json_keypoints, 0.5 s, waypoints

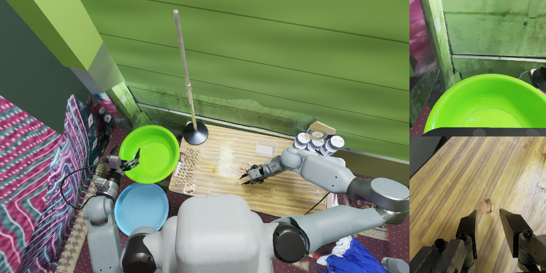R 264 -174 34, -12 65 -75, 95 29 10, 26. L 418 343 234, 93 -24 -28, -24 -97 2, 101. Camera 40 12 1210, 38 -1 -93, -7 -100 -2
{"right": {"points": [278.9, -251.6, 123.6, 242.2, -180.3, 31.5, 285.7, -166.8, 36.0]}, "left": {"points": [305.9, 371.3, 267.2, 402.8, 283.8, 235.0, 432.2, 401.6, 232.3]}}

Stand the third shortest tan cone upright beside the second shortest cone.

{"right": {"points": [292.6, -240.8, 153.5, 269.4, -202.2, 39.8, 291.1, -164.3, 58.1]}}
